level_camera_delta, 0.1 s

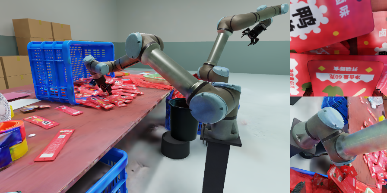R 862 -55 1545, -75 57 -33, -65 -72 24, 88. L -292 341 1291, 26 85 46, -77 -10 63, 67. Camera 790, 0 28 96, 100 0 0

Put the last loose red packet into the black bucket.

R500500500500500500499 L503486498499500500462
